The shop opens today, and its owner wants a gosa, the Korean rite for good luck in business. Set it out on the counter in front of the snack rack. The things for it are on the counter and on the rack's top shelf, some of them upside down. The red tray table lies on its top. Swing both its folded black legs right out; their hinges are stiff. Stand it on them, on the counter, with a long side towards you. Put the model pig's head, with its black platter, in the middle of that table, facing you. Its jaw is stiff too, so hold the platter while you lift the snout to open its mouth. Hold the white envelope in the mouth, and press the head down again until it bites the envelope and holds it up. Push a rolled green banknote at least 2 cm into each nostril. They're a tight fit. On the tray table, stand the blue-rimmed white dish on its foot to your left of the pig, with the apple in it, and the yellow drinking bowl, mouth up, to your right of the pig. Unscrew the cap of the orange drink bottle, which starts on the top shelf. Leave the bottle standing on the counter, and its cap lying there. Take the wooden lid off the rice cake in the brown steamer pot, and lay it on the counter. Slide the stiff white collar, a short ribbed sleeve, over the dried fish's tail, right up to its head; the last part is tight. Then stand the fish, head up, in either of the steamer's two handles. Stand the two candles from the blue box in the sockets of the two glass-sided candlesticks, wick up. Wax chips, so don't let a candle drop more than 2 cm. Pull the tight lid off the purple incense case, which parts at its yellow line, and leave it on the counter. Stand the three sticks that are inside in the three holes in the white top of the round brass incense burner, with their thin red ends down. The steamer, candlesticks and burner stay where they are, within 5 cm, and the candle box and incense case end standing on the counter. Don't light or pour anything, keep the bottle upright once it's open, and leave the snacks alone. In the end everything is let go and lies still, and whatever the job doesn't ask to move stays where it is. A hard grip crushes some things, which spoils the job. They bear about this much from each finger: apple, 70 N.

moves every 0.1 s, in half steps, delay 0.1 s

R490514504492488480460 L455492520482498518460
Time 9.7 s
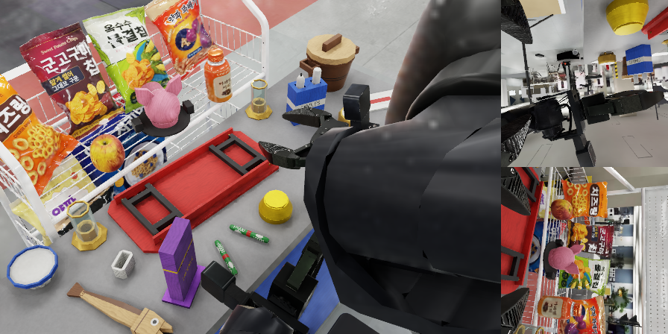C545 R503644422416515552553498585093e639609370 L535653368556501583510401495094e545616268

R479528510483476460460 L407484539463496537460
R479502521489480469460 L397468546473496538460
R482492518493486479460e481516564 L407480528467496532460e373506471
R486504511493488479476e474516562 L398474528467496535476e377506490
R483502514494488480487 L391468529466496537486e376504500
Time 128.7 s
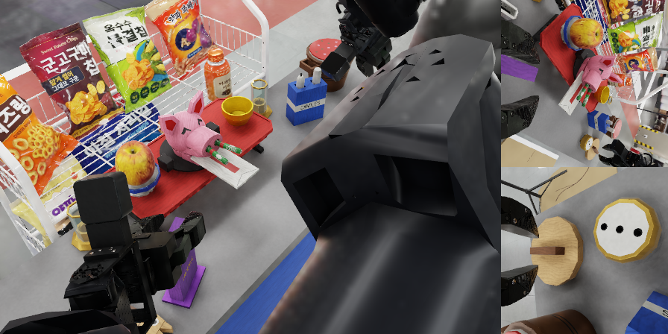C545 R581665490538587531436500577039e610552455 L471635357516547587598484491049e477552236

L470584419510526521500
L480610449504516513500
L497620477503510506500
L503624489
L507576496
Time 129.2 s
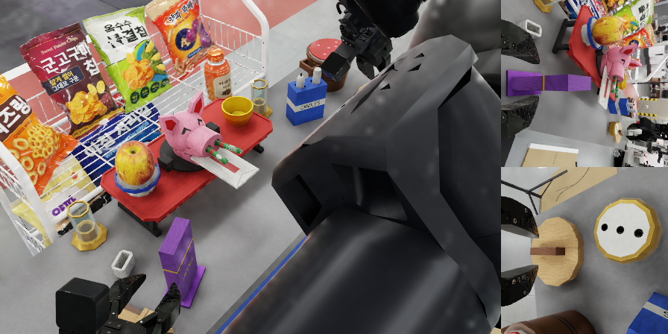C545 R582665490538587531436500577039e610552455 L464657343524542588596501473049e472563242

L506526497e506522503
Le510506493
hold
hold
hold
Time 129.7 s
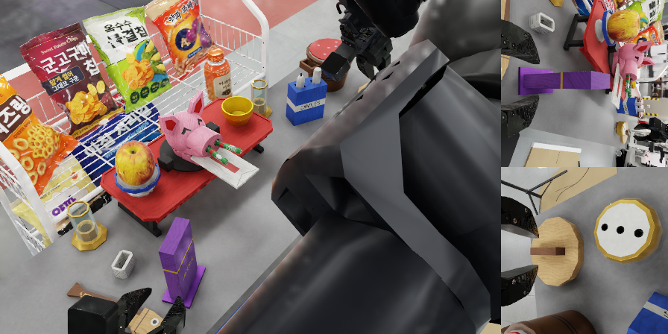C545 R582665490538587531436500577039e610552455 L465663342525542587596500473049e472570245

hold
hold
hold
hold
hold
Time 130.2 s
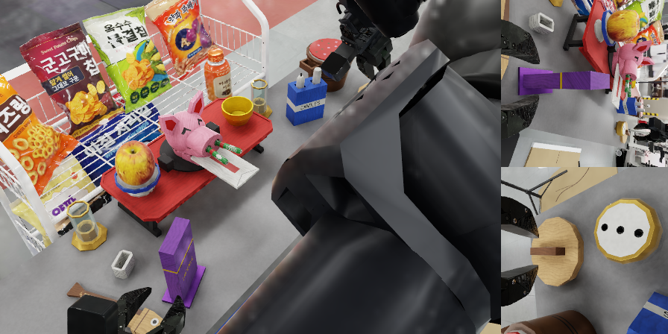C545 R582665490538587531436500577039e610552455 L465663343525542587596501473049e472570245

hold
L506510517
L511520537
L514524548
L510522547
L506514534
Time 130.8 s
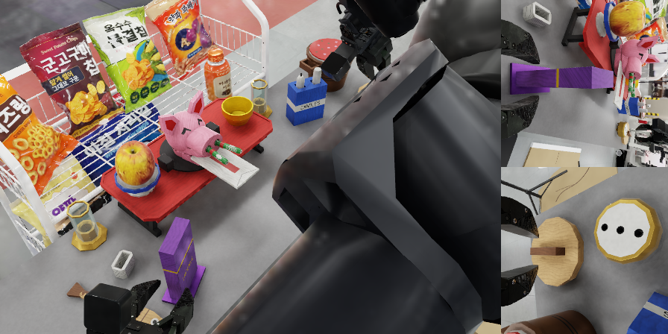C545 R582665490538587531436500577039e610552455 L468667349525542587596500473049e471574248

L503508523
L499504510500500500460
L497500506500500500460
L494498503500500500460
L496498501500500500476
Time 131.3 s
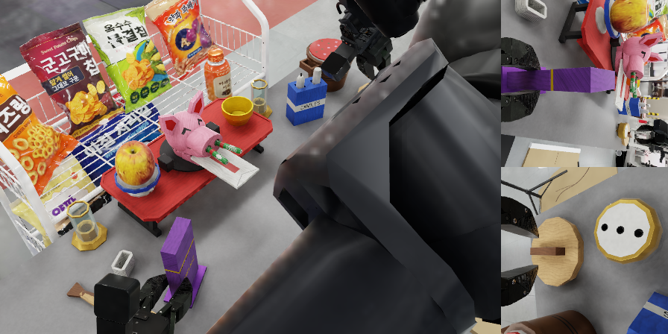C545 R582665490538587531436500577039e610552455 L469669353525542587596499472025e471576250

L496500501501500501476
L496500501501500501476
hold
hold
hold
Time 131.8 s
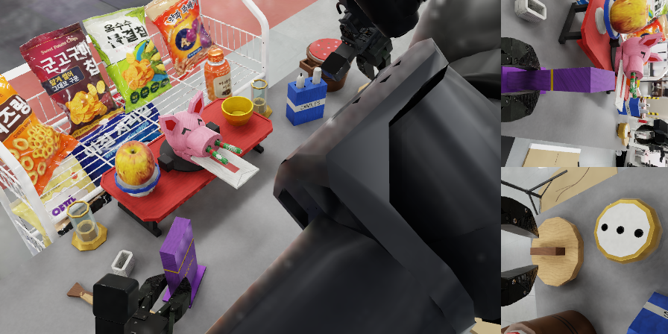C545 R582665490538587531436500577039e610552455 L468669353525542587596500472025e471575250

hold
L506466503
L511432506
L535406524
L555400538501498501490
L573396545
L575396544504498501490
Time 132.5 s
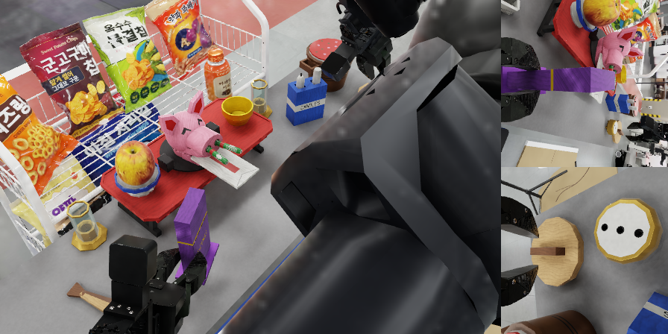C545 R582665490538587531436500577039e610552455 L477653357524544587597499474025e472564243

L575398544
L578398544
R466484463486490508510 L575400547504500499490
R432468426472480517510 L578402550504498499490
R413460415466474523508 L579436565
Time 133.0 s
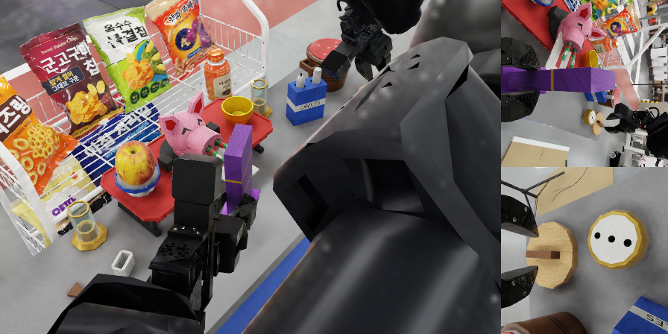C545 R578663485534590526433504574044e612551455 L496630368521544587597499476025e474557239

R414460416466474523500 L582466582504500501490
R414458416466476523500 L569518586503500500490
R411456416466476523500 L556552588504500499490
R413458418466476523500 L541584581e498620583
R415458418466476523500e504504499 L542586576500500497490e518616575
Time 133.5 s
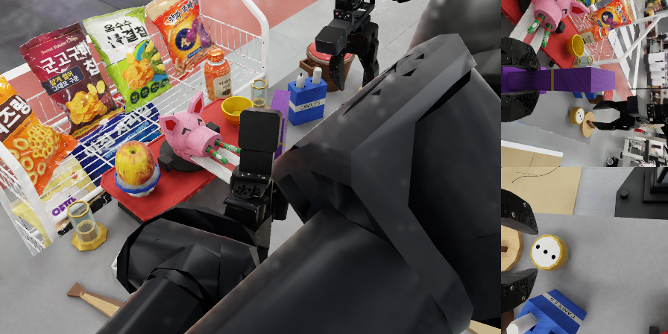C545 R556654461512599499417511554049e620546453 L510633388519543588598501479025e467575255

R417458422466476523500e496506501 L535584578
R417460419466476523500 L535586578501498499490
R417460419467476521500 L534586576
R418460418467476521500 L537584574501498499490
R420462419467476521500 L525576548
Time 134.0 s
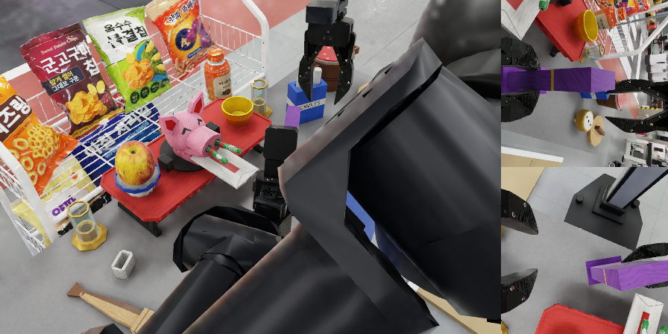C545 R535643438496595468405506531049e616546454 L518656408517542589598501481025e473598274

R421462421467476521500 L520566526
R452480457482486513500 L508546509e528526509
R486498494e493514501 L507524501e521518499
Re503512500 L501510501
L503508503
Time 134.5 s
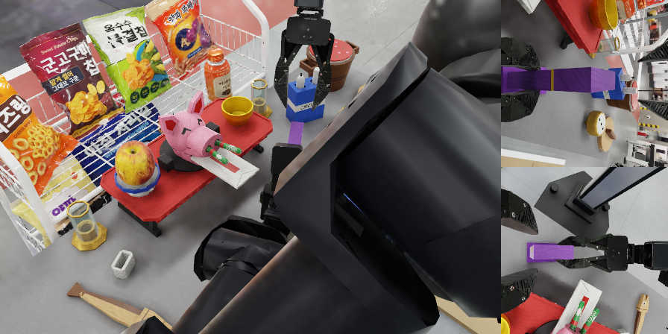C545 R523637425491587451402500518049e608548456 L521669413517542589598501481025e480606281

L503504503
L501504499
L501504499
L501504499
L501504499
L501504496
L501504496
L500502497
L500502497
L501502499
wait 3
R497522486
R494544475500498500500
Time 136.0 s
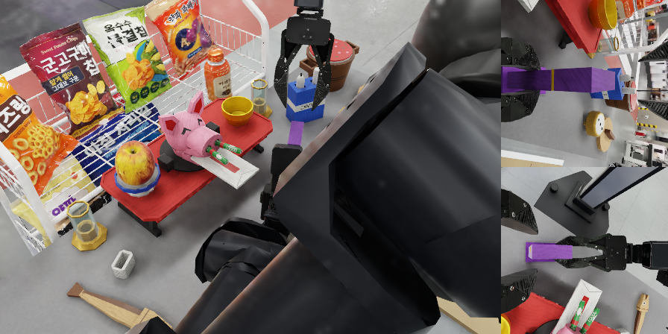C545 R522638425490587451402499518049e608549456 L521669414517541589598501481025e481607281

R499558465499494499500
R499558467
R500540477
R503524486
R500512494500500497460
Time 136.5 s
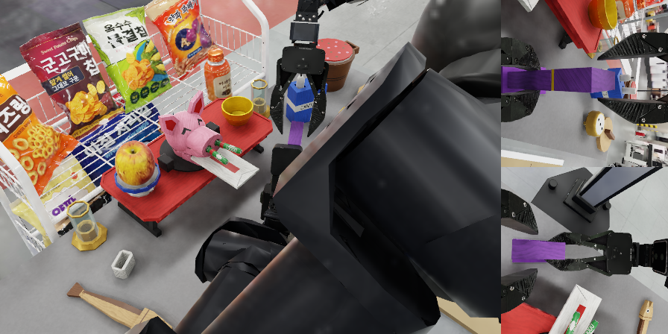C545 R521649419491587451401499516049e603552456 L521669414517542589598500481025e481607281

R503506497500500497460
R501502499500500500460
R500502500500500500476
R500502500500500500476
R500502500500500500476
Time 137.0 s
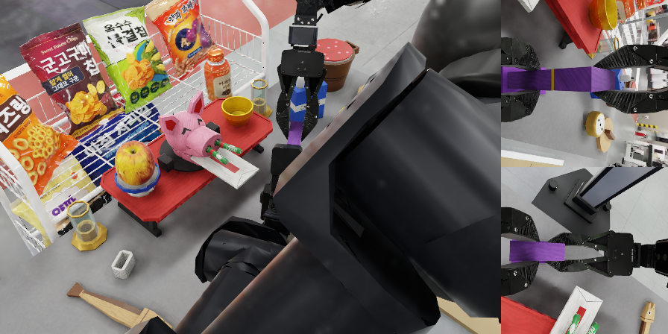C545 R521650418493587451401500515024e602552456 L521669414517542589598500481025e481607281

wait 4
R500494500
R500488500
R500480500
R499472499
R497462500
R496458499
R496452499
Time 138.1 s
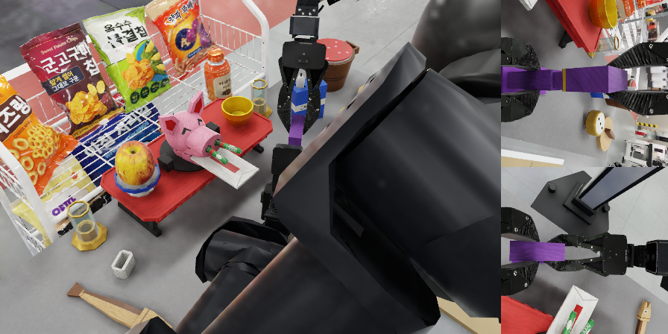C545 R522645418493587451401501516024e604550456 L521669414517542589598500481025e481607281

R497448500
R496452501
R497458500
R499474499
R497488500
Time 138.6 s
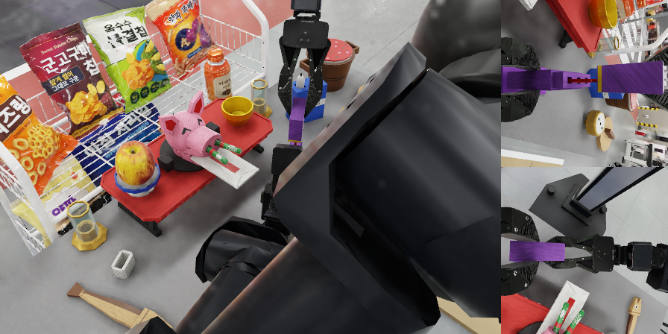C545 R521635418493587451401501516024e606547456 L521669414517542589598500481025e481607281

hold
hold
hold
hold
hold
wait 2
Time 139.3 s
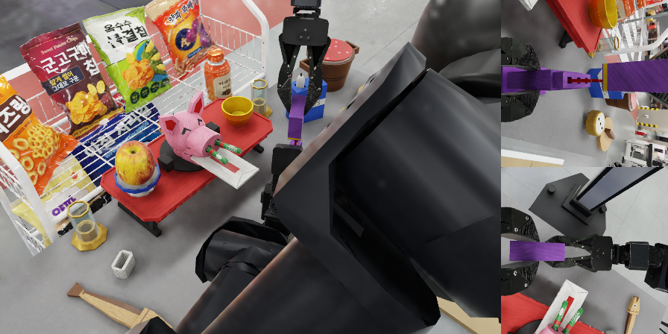C545 R521634418493587451401500515024e607547456 L521669414517542589598500481025e480607281

hold
R504494527500510500490 L499502499500498500526
R508488554500522500490 L499502499500498500526
R510504586500534500490 L496488479500500500522
R511522599500540500490 L489466463503500500510
R514554593501538499490 L486464452
R517578576500530497490 L489466449
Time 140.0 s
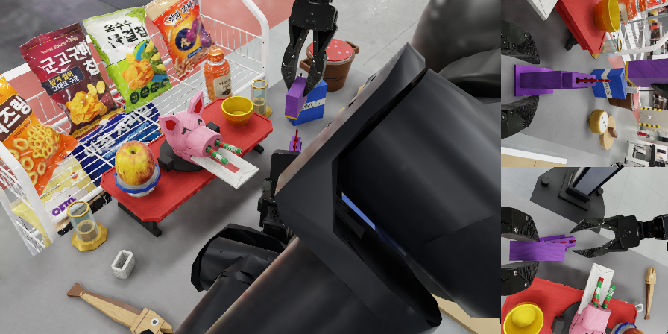C545 R523635436480587454408499539024e615548454 L520668407517543589598501481049e479604276

R515598544497518497490 L496476473
R511610523499510499490 L499488496
R510612504 L503488506
R511610500e465552501 L501488504
R510592499e470550499 L500488506
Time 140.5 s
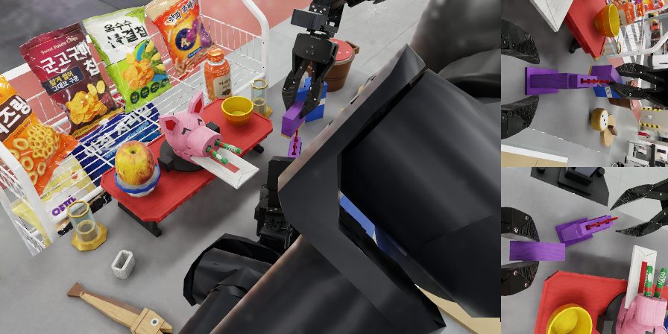C545 R524659445474586457414499550024e611555455 L519665402517543589598500481049e477601271

R506574497 L499492504
R503546500 L499496504
R503528500 L500496503
R503520500
R503518497
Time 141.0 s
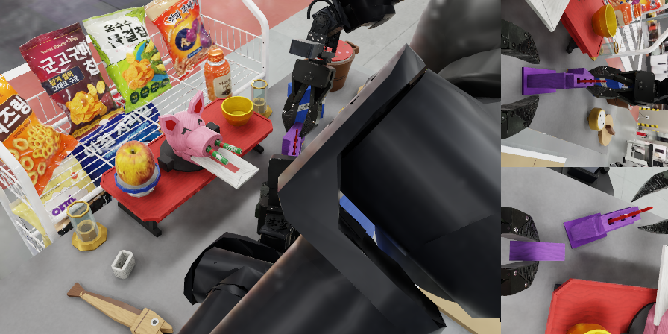C545 R524672445474586457414500551024e606562454 L519664402517542589598501481049e477601271

R504514499500500497526
R504508499500498497526
R504504499500498500523
R503504497500500500510
R504506499
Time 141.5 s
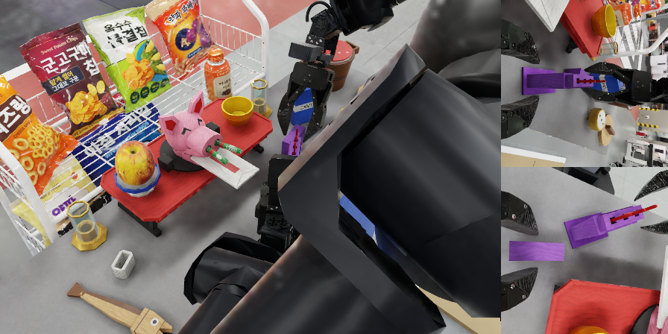C545 R524673445475586457414500550047e605563454 L519664402517542589598501481049e477601271

R504506499
R503504500
hold
hold
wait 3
R507478510 L494476477523518514511
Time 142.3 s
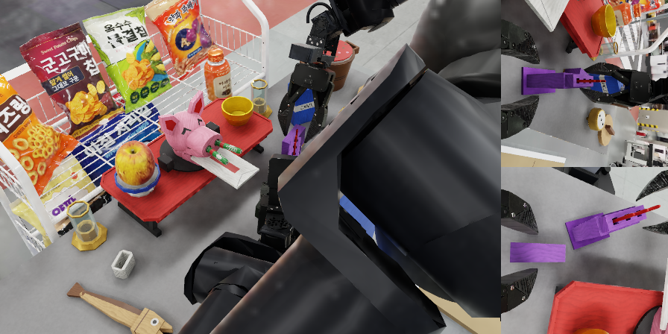C545 R525674445475587457414501550049e605563454 L519664402517542589598501481049e477600270

R513456521 L490450453545538528511
R511444531 L478468432544544535508
R508442528 L476466439542546537500
R466452548494522514540 L466460452541546541500
R425464569487542527540 L458458460539546543500
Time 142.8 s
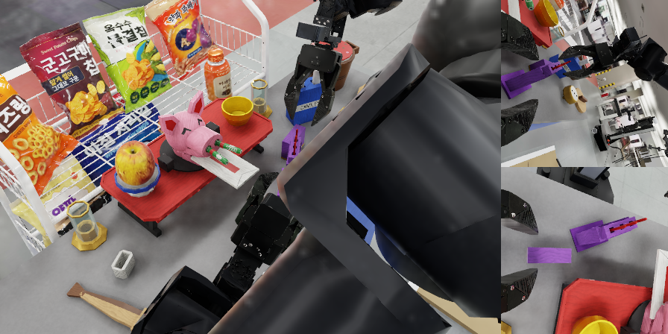C545 R527664450473585456415500553053e610559454 L518650391544513589581537454059e474596267

R418476582484550527536 L449454472535548544500e476492541
R421480579483550528518 L443454480531548548500e472490554
R419482578483550528507 L435450489528548551500
R422486578483550525500 L435450491525548554500
R419488578484550527500e477552489 L434448496521548558500
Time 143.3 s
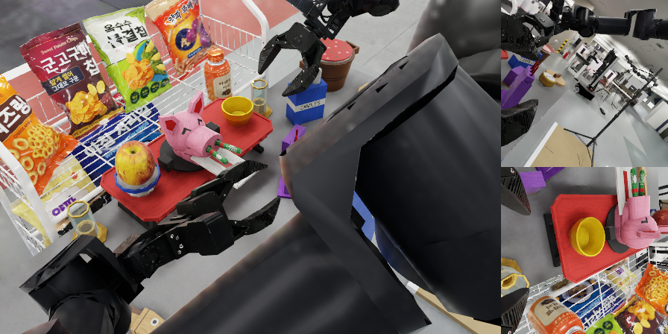C545 R505657470434566465449493585094e607565453 L508639381577515562531577444059e466591278

R421492576483550528500e475560483 L436448493517546559500
R419496575482550530500 L438446494513544561500
R422498575483548528500 L439450493510544564500
R456500544490528516500 L436448496506542565500
R491502514499508504500 L434448498501540566500
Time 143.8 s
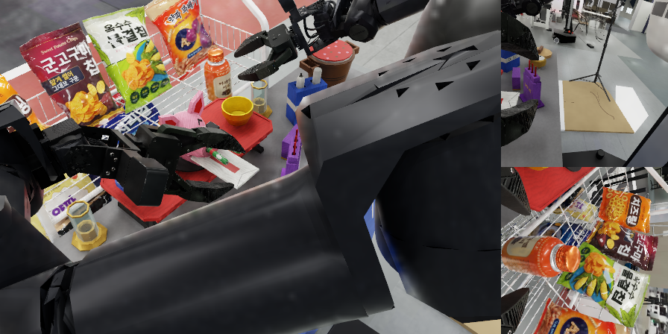C545 R484655488410543491490500599094e598578450 L494627377578554531463580454059e456574294

R501496507 L428446504500538568500
R500496503 L422446507497536571500
R500496503 L418446511494534571500
R500496503 L415448514493532572500
R500496503 L412448517491528574500
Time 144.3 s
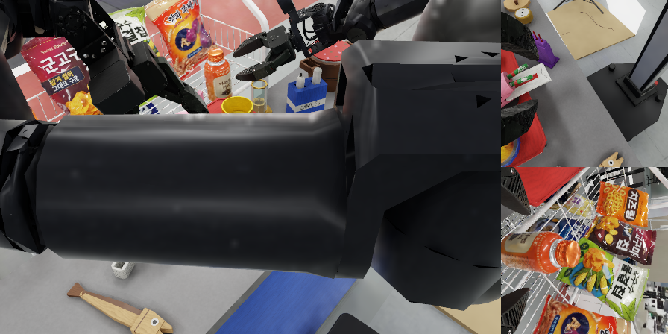C545 R483655489410542493492500600094e598580449 L474616378537593507411538474059e453548308

L411448515491528574500
L448466510496516544500
L487486504500504511500
L494500497
L496500499
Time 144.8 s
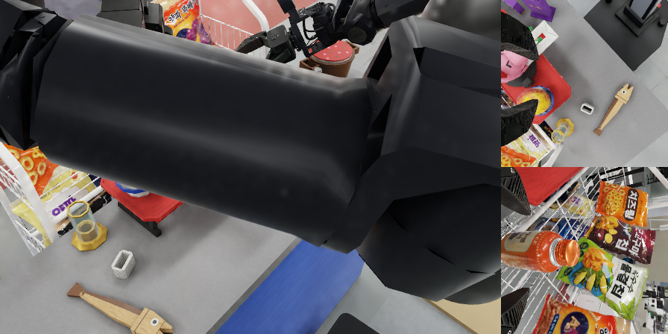C545 R483655489410542493492500600094e597580449 L462608380500600500401500488059e456533316

L496500499
L496500499
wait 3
R482510499
R460518497
R451522493
R455524500
R469518503
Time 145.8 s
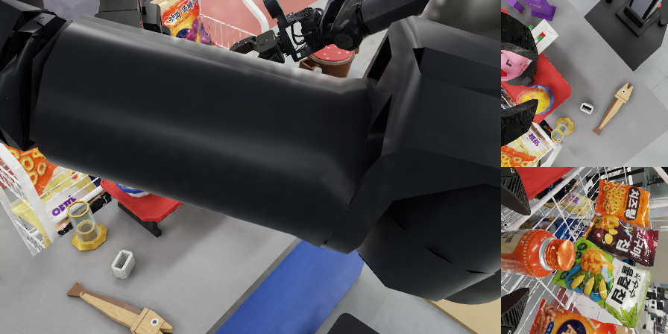C545 R476658488410542492491500600094e590583447 L461608380500600500401500487059e456533316

R482512501
R496506504500502500460
R497504500500500500460
R500504500500500500460
R499502499500500500460
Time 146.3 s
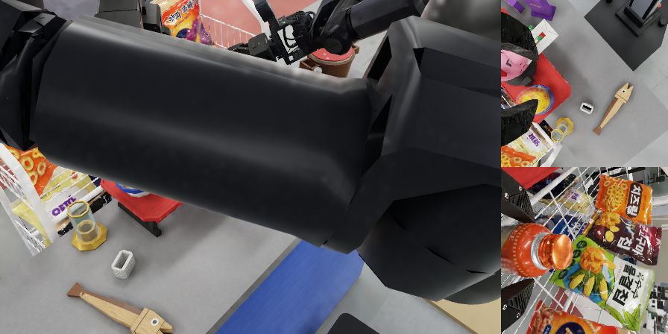C545 R472660488410542493492500600070e584586444 L461608380500600500401500487059e456533316

R501502499500500500460
R501502499500500500460
R501502499500500500460
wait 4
R500468492499498499490 L518490541503486475500
R500432483499496499490 L537480582506472449500
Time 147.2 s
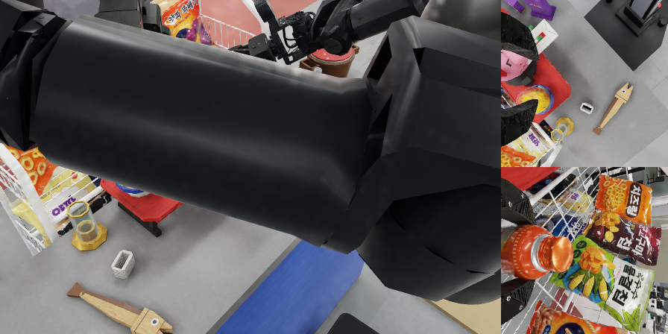C545 R473660488410543493492500600064e585584445 L462607382504600500401504486059e456533317

R490398453501486504490 L549488595509466443500
R483390421501478504490 L554496585510466448500
R487434442500484503490 L525502545500484469500e555442567
R489432443501484504490 L510530473493514516500e534386500
R496418425501478501490 L500540424489532554500e521354451
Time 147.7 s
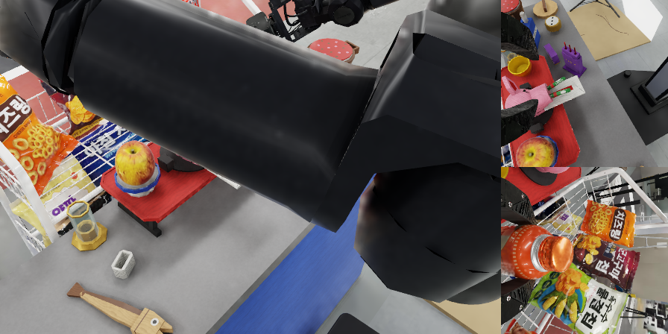C545 R473642476412543483481500598064e597572452 L474607399540591512416542466059e462533329

R489390409500474503490 L492544387489538568500e509376421
R486390407500474503490 L496548374489538565500e502416419
R489394407501474504490e523472506 L504526419493524538500
R489392409500476506490e518476504 L510502473497508508500
R489390409500476506490 L497496503
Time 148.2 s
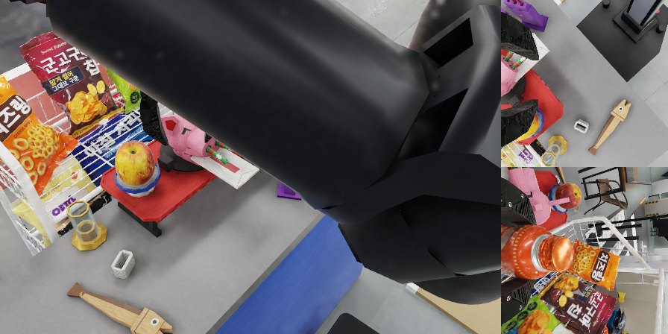C545 R472621453418544464460501592064e604562455 L474617379501600499401500487059e464512318

R492394407501474504490
R490416397501470504490
R492440387501468504490
R493494380500468503490
R493530383500468503490
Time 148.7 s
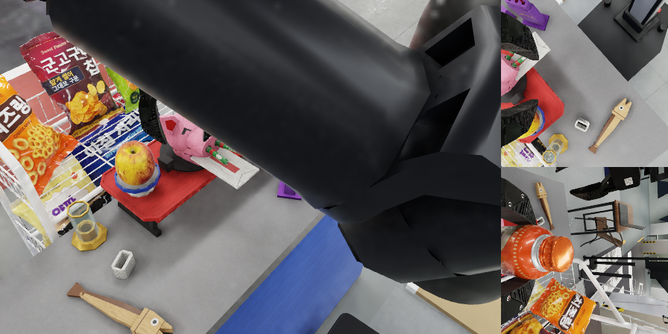C545 R471604426429543444438500579064e602558455 L474616379500600499401500487059e465512318

R497564390500470500490 Le493510496
R499572397499472501490e453552487 Le492510494
R497574401499474501490e452558483
R495570401497474500490
R495566401499474501490
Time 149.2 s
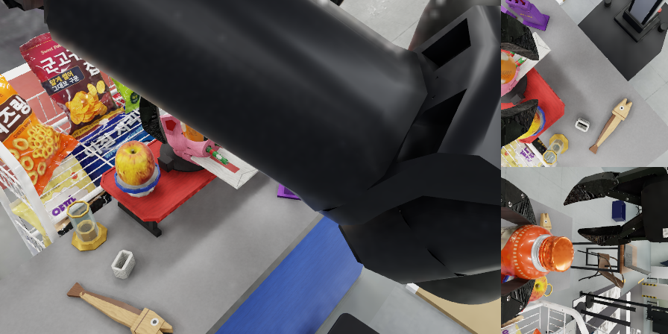C545 R471621398447543427419500559064e589569452 L474616379500600500401500487059e464513318

R496574402500474500490
R499576400499474499490
R497574401499474501490
R497544446499484501490
R496512487
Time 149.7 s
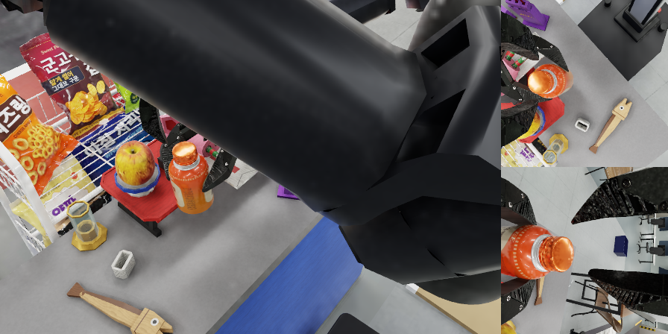C545 R472639373465542416408500538064e573580445 L474616379500600499401500487059e464513318

R491496508
R494492503
R494492503
R493492501
R496494501
R497494500
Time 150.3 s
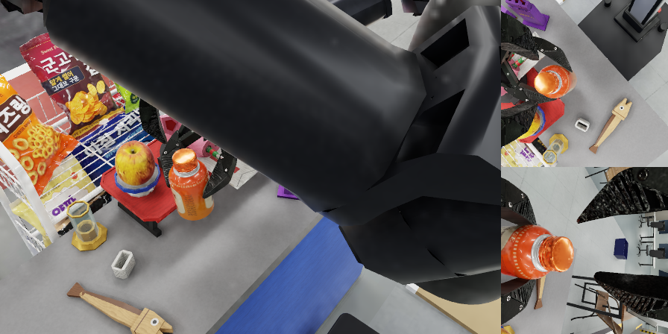C545 R471640373466542416407500538064e572581443 L474616379500600499401500487059e464513318

hold
hold
hold
hold
L497516500500500497500
L496534499500500494500
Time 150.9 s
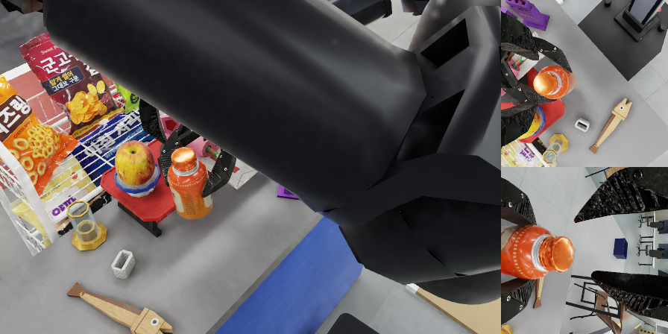C545 R471640373466542416407500538064e572581443 L474617380500600500401500487059e463514318

L496544496500500492500
L497542497500500492500
L500532497
L501522499
L501510501500500500460
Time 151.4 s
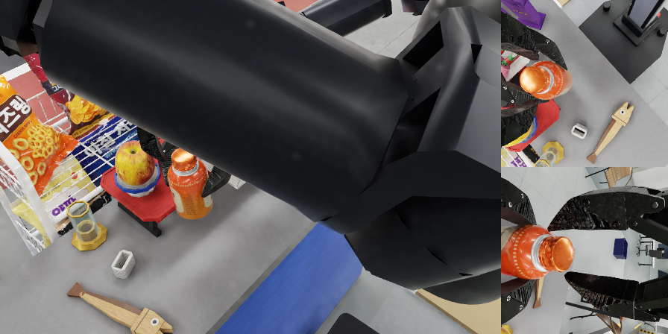C545 R471640372466542416407500538064e572581443 L472625379505600499401505487059e460520318

L503504500500500500460
L501502501500500500460e496506496
L500502500500500500463
L501502499501500499463
L501502499500500500463
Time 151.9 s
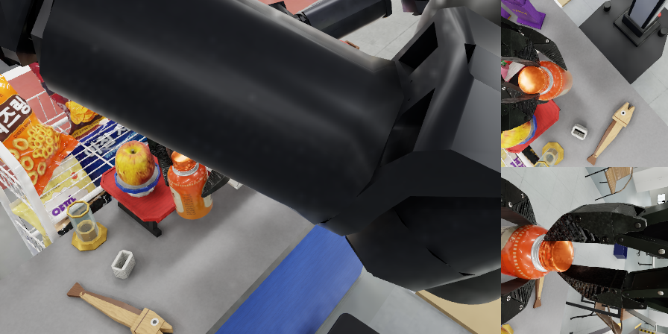C545 R471640373466542416407500538064e572581443 L473626379505600500401505487038e460522318

hold
hold
hold
hold
R497500500500506500490 L500500500500488500490
R496500501501512499490 L500500500500476500490
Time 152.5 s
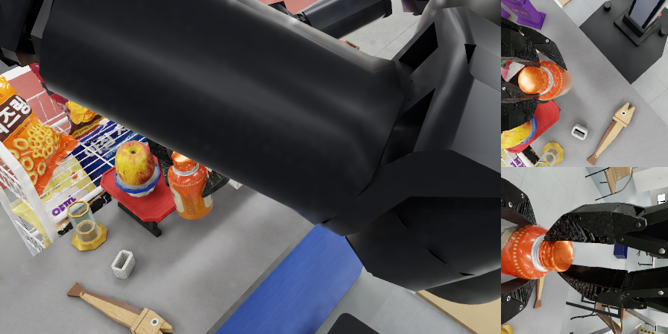C545 R471640373465542416408500539064e573581444 L473626379505600500401505485038e460522317

R497498500501522499490 L500498497499458499490
R496498501501528501490 L500496497496446499490
R499498499500532500490 L503496494496434499490
R497500500500536500490 L501496496494426500490
R499500499501536501490 L504496493496426499490e489498458
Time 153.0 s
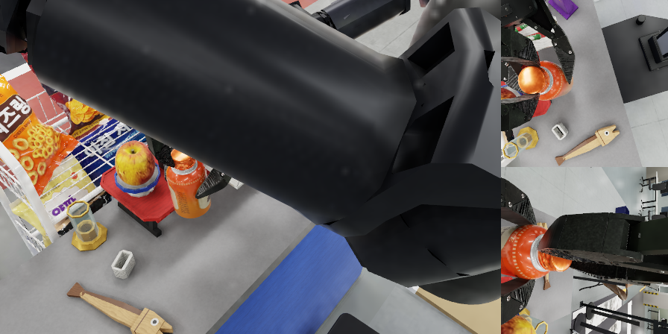C545 R469640374445543428420499560064e581580447 L472626380505600500420504440038e460518313

R499500501501536499490 L504496496496426499490e487504456
R501502501501536499490 L507494496497426497490
R500502503503538500490 L507494496496426499490
R500498500501538499490 L506494494494426500490
R500496500500536500490e518532484 L506496494494426500490
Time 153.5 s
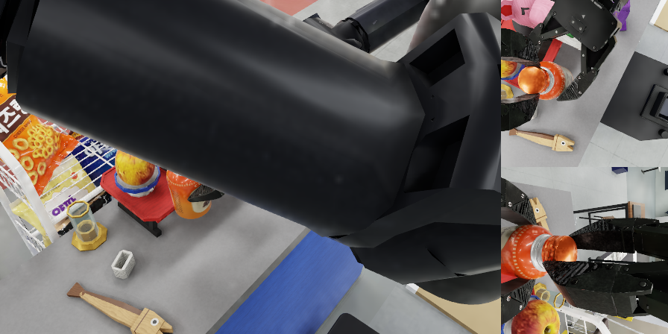C545 R467641376424545454447498585064e588583447 L472625379505600500480502402038e458517306

R497494503501536501490e514538480 L504496499497426500490e496510499
R497494503501538501490 L503496497496428501490e492520506
R499498504501536501490 L506498497496426499490
R499498504501536501490 L507498499496426499490
R500498506503538500490 L506498500496424499490
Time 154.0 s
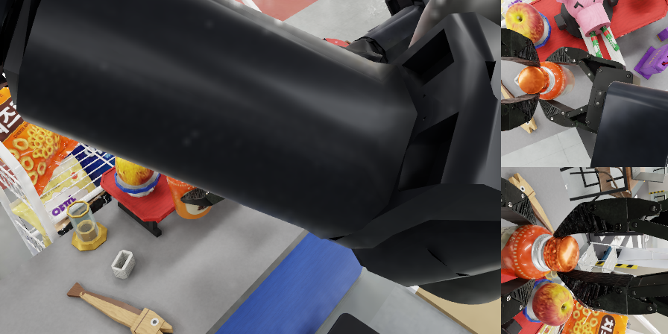C545 R467640378412545484480496598064e590592441 L472624379504600501549499413038e458519308

R500500506503538500490 L506498500494424497490
R501502507503538500490 L507498501496424496490e487562530
R503504508503538500490 L507498504497424497490e493548527
R501504504500522500490 L506494503497458497490
L504488501497484497490
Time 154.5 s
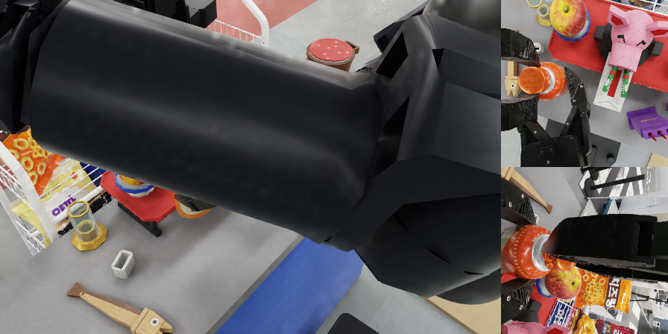C545 R467640380412545514513494599064e586602432 L472624379504600500592496461038e457528314

R499502504 L501482504
L503478503e513460499
L503484503e513462499
L500492500
hold
